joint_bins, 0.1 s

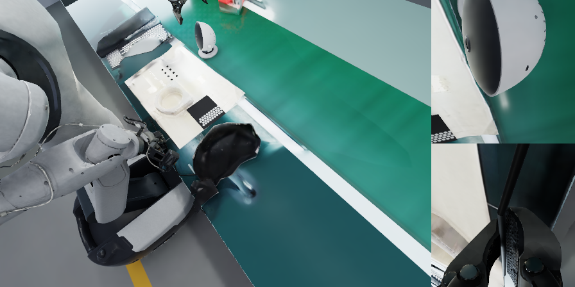R joints -148 -90 83 -140 -1 44 7, 142 -146 23, 45 24 -86, -89 -1 -46, 3. L joints -30 -76 55 -66 -162 44 22, 556 173 171, 16 -3 -99, 97 -15 17, 121. Camera 187 -578 625, 14 43 -89, 78 -60 -16

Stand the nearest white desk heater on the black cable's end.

129 128 127 129 128 128 128 0 134 123 127 131 125 123 130 255
